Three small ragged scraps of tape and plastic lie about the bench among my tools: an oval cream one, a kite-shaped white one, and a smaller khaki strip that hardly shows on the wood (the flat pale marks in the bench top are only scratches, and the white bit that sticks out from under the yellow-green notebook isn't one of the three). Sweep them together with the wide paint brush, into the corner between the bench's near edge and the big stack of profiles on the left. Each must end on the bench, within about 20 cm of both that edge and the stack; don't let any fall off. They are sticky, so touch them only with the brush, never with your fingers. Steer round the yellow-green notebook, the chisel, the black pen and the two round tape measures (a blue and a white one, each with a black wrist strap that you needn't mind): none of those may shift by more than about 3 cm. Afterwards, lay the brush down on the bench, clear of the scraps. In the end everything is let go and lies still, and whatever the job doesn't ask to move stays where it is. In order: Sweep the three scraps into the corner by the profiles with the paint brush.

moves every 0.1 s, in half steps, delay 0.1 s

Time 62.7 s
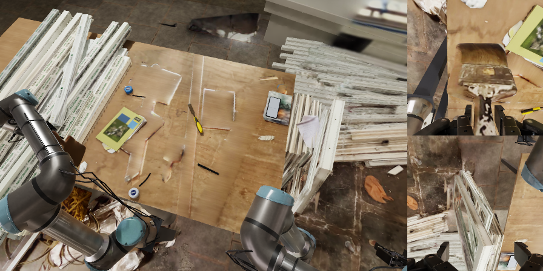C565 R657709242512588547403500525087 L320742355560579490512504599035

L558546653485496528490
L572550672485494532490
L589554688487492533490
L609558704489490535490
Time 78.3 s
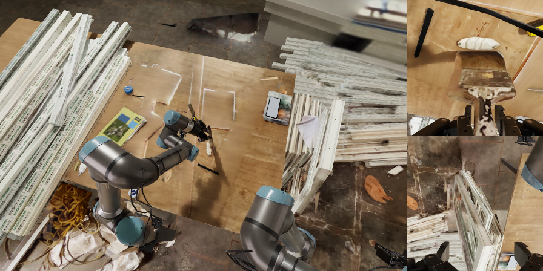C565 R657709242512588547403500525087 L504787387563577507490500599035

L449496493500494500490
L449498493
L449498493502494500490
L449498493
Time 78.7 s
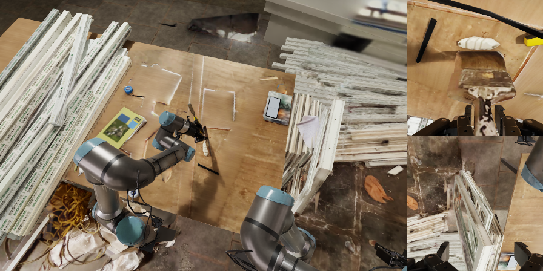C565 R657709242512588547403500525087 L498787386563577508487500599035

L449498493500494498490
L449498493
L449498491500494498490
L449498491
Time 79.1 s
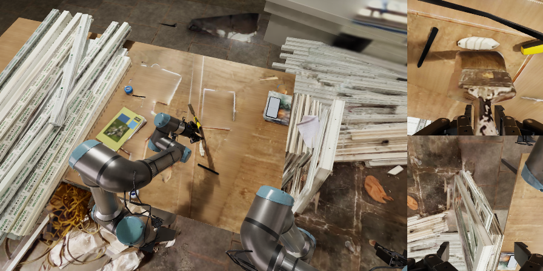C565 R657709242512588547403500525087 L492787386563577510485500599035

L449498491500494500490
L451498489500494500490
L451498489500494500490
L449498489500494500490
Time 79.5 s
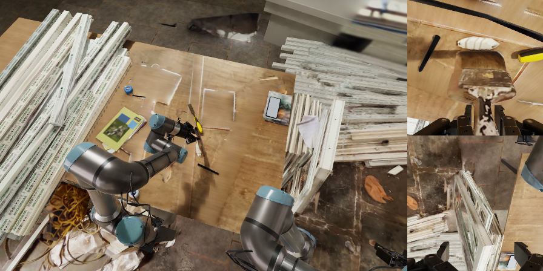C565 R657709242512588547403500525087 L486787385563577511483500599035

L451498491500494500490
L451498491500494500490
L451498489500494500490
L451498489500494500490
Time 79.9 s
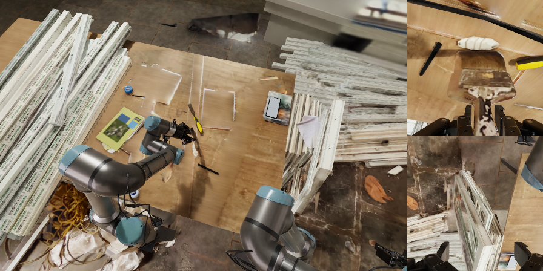C565 R657709242512588547403500525087 L480787384562577513480500598035

L450498487500494500490
L448498487500494500490
L448498487500494500490
L448498487500494500490
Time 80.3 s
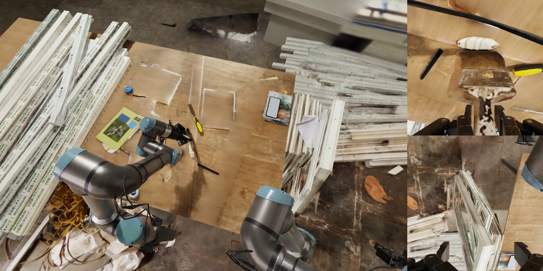C565 R657709242512588547403500525087 L475787383562577514478500597035

L451498489500494500490
L450498487
L452498487500496500490
L452498487500496500490
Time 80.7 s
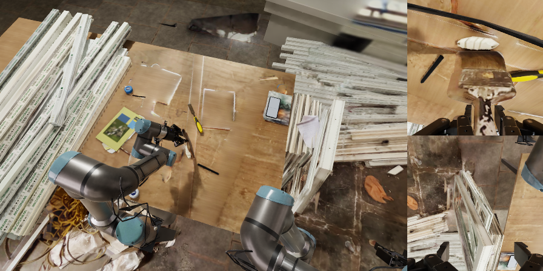C565 R657709242512588547403500525087 L469787381561577516475500597035

L450498485
L450498485500496500490
L450498485
L450498485500496498490
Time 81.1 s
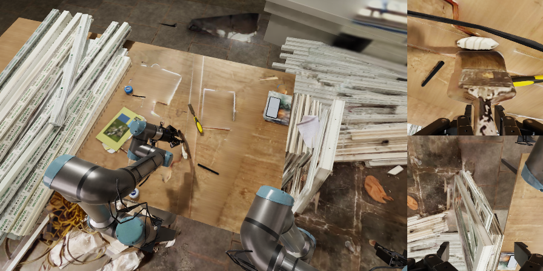C565 R657709242512588547403500525087 L463787380561577517474500597035

L452498485
L452498485500496498490
L452500483
L452500483
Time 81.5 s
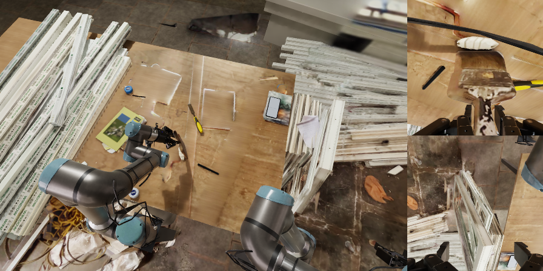C565 R657709242512588547403500525087 L457787379561577518472500596035

L450500483
L450500483500498500490
L450498483
L452498483
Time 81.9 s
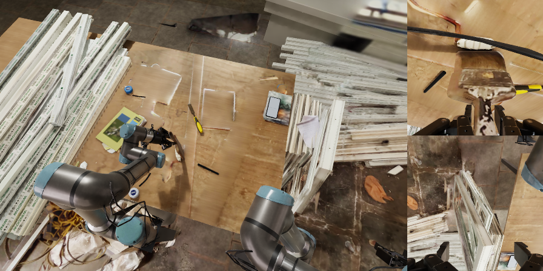C565 R657709242512588547403500525087 L452787377561577518472500596035

L452498483
L452498483
L452500483500498500490
L452500483
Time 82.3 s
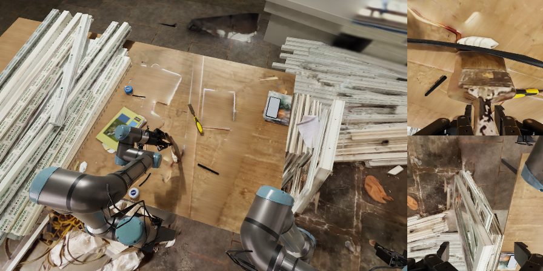C565 R657709242512588547403500525087 L446787375561577519471500596035

L452500481
L452500481
L452498481
L452498481
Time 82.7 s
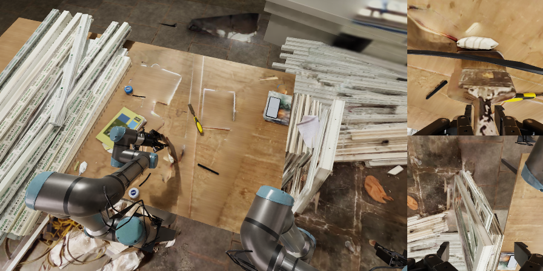C565 R657709242512588547403500525087 L440787373561577519470499596035

L454498483
L454500483
L454500483
L452500483
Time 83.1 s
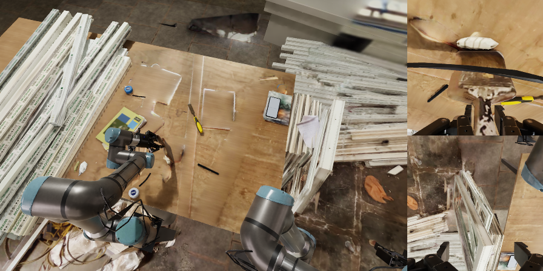C565 R657709242512588547403500525087 L435787372561577519470499595035

L452500481
L452498481
L452498481
L452498481
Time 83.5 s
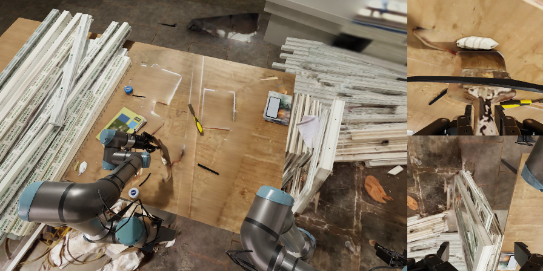C565 R657709242512588547403500525087 L429787370561577519470499595035

L452500483
L454500483
L454500483
L454498483
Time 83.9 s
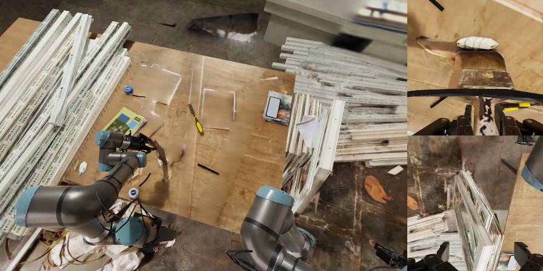C565 R657709242512588547403500525087 L423787368561577519470500595035

L452496483
L452496485
L452496485
L452496485
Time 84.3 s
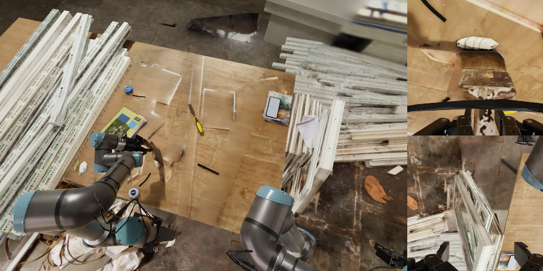C565 R657709242512588547403500525087 L417787366561577519470500595035

L454496485
L454498485
L452498485
L452498485
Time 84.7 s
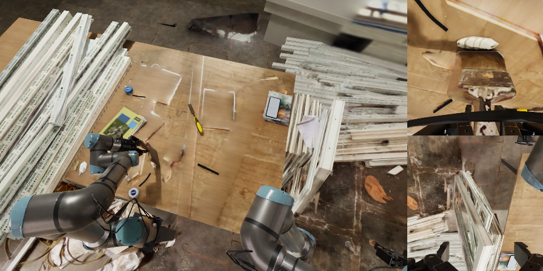C565 R657709242512588547403500525087 L412787364561577519470500595035

L452496485
L452496485500502500490
L452496485
L452496485
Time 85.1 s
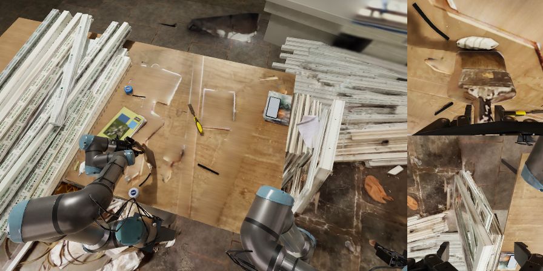C565 R657709242512588547403500525087 L406787362561577519470500596035

L454496485
L454498485
L454498485500502500490
L452498485
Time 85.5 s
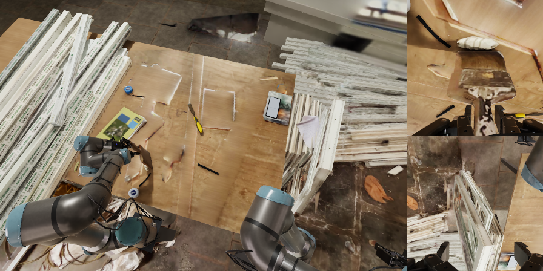C565 R657709242512588547403500525087 L401787361561577518471500596035

L452498485500504500490
L452498485
L452498485
L452500485
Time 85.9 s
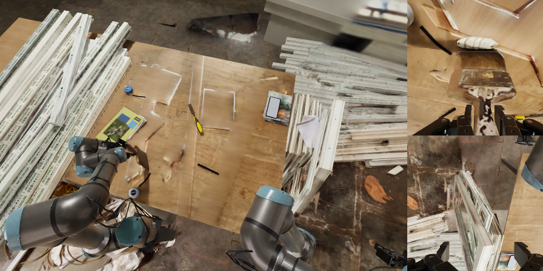C565 R657709242512588547403500525087 L395787359561577518472500596035

L452500485500504500490
L452500485
L452500487
L452500487500504500490
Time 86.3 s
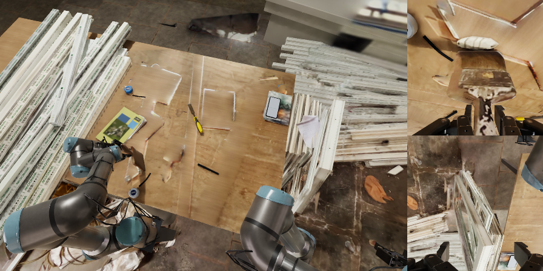C565 R657709242512588547403500525087 L389787357561577517474500596035

L452500487500504500490
L452500485500506500490
L450500485
L450500485500506498490
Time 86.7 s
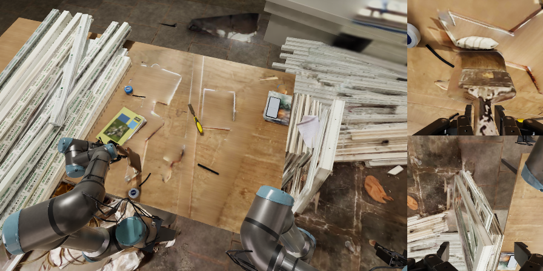C565 R657709242512588547403500525087 L384787356561577516475500597035

L452500485
L452498487500506498490
L452498487500506500490
L452498487500506500490
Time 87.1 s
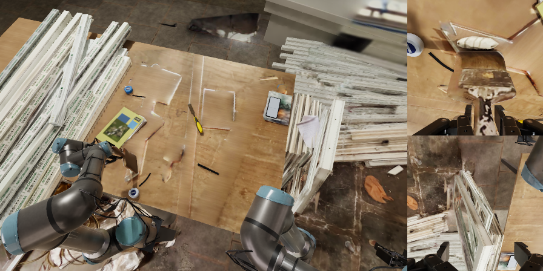C565 R657709242512588547403500525087 L378787354562577515477500597035

L450500487500506500490
L450500487500508500490
L450500487500508500490
L450500487500508500490
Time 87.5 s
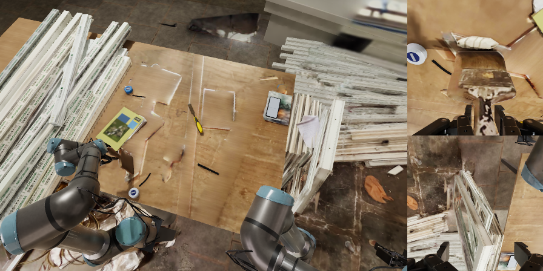C565 R657709242512588547403500525087 L372787353562577513480500598035

L453500489500508500490
L453500489500508500490
L453500489500508500490
L453500489500508500490
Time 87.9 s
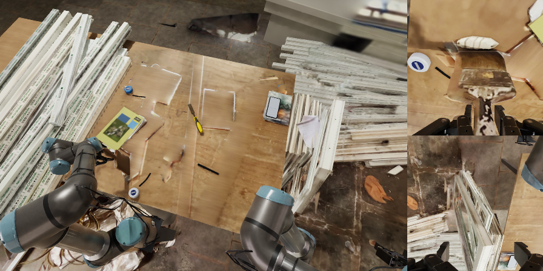C565 R657709242512588547403500525087 L366787351563577511484500599035

L451500491500508500490
L451498491500510500490
L451498491500510500490
L451498491500510500490
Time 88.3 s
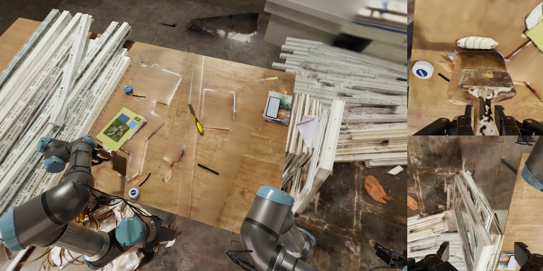C565 R657709242512588547403500525087 L360787350563577509487500599035

L451500491500510500490
L451500491500510498490
L451500491500510498490
L451500493500510498490
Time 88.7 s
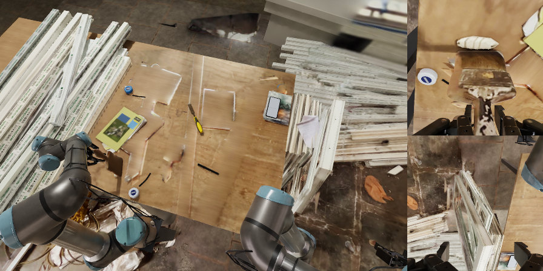C565 R657709242512588547403500525087 L354787350563577506491500600035

L451500493500510500490
L451500495500512500490
L449500495500512500490
L449500495500512500490
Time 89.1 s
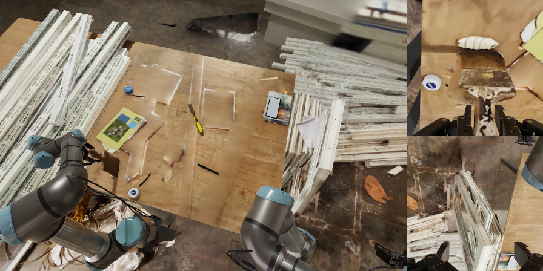C565 R657709242512588547403500525087 L349787349564577503496500600035

L451498495500512500490
L451498495500510500490
L451498497500510500490
L451500497500510500490
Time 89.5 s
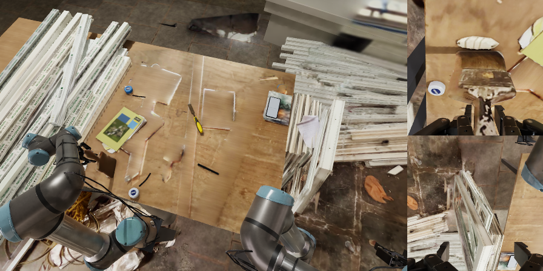C565 R657709242512588547403500525087 L343787349564577500501499600035

L449500497500510500490
L450500499500510500490
L450500499500510500490
L450500499500510500490
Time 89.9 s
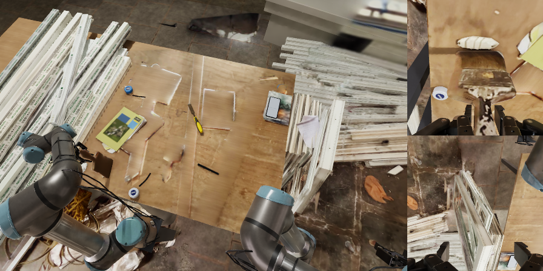C565 R657709242512588547403500525087 L337787348564577497505499600035

L452500499500510500490
L452500499500508498490
L452500501500506498490
L452500503
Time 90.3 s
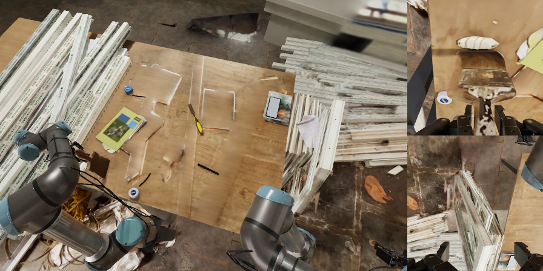C565 R657709242512588547403500525087 L331787349563577495509499600035

L450500503500504500490
L450498503
L450498503
L450498503500504500490
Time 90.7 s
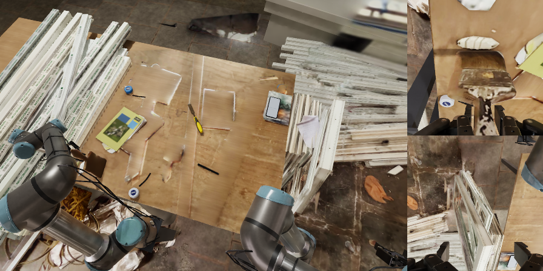C565 R657709242512588547403500525087 L325787349564577494510499599035

L452500503
L452500503
L452500503
L460500502
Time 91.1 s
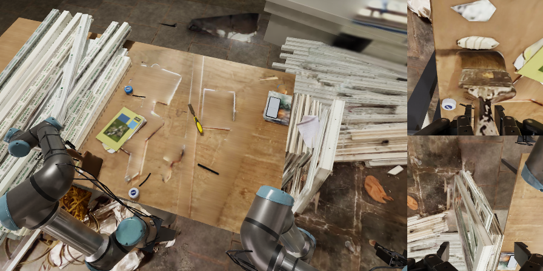C565 R657709242512588547403500525087 L319787350563577493512499599035

L476492500
L492484499
L510444497
L524406496
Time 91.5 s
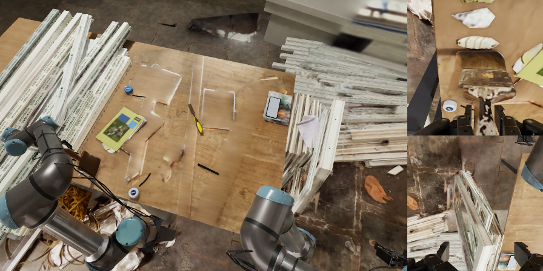C565 R657709242512588547403500525087 L316786350563577493512499599035

L532364495
L538334496
L544316496
L536354496
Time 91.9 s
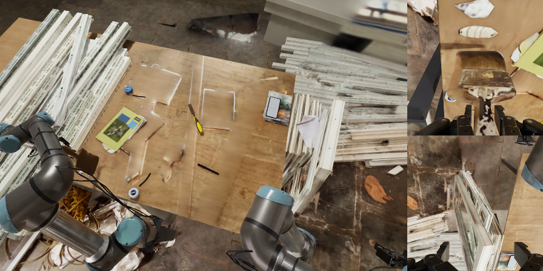C565 R657709242512588547403500525087 L319773349564577493512500599035

L538350494
L544346494
L550332493
L542364494
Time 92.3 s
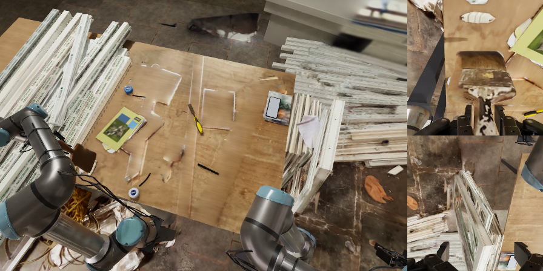C565 R657709242512588547403500525087 L323754349564577493512500599035

L532402495
L520442496
L512468497
L506484499
